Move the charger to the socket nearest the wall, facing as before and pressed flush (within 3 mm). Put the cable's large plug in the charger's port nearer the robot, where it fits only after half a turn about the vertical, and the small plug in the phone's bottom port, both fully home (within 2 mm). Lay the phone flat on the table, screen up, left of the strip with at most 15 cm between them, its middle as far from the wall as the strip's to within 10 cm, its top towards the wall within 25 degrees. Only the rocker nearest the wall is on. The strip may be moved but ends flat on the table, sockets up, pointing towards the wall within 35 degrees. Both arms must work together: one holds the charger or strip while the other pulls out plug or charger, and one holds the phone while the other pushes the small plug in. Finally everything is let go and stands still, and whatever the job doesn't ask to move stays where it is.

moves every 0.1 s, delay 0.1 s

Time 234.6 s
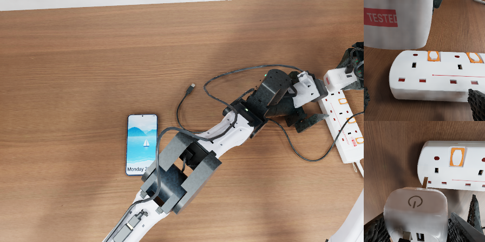C569 R600705359472596505522512403049 L590717348592533519522496403089

R494524496494497501490 L499492506502500498500
R494524496494497501490 L499492506502500498500
R495524496495497501490 L499492506
R495524497495497501490 L499491506502500498500
R494524496494497501490 L499491506502500498500
R495524496494497501490 L499492505
R495524496495497501490 L499492505
R495524497495497501490 L499492505
R494524496494497501490 L500492505
R495524496494497500490 L500492505
R495524496495497500490 L500492504
R495524496495497501490 L500494503
R494524496495497501490 L500494502
R494524495494497501490 L500494502
R494524495494497501490 L500495502
R494524495494497501490 L500494502
R494524495494497501490 L500495502
R496520497494497501490 L500495502
R497516498494497501490 L500495502
R499511501496497501490 L500495502
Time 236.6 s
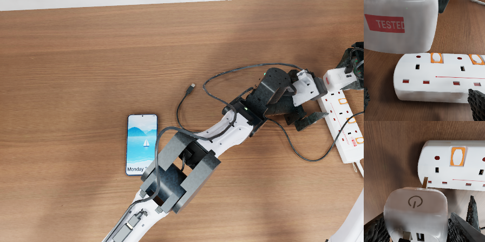C569 R600705359472596505522511403049 L590716348593532520522496403089

R502510505497497500490 L500495502
R501515503496497501490 L500495502
R501521502496497501490 L500495502
R500524501495497501490 L500496502
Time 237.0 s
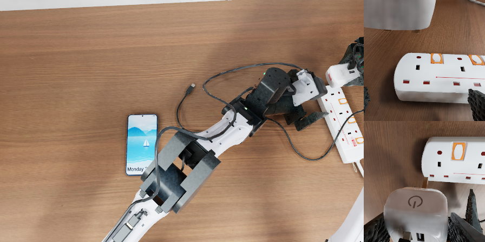C569 R600701360472596506522512403049 L589716348593532520522496403089

R500524500495497501490 L501497501
R500524500495497501490 L501498500
R500523500496497501490
R500523500496497501490
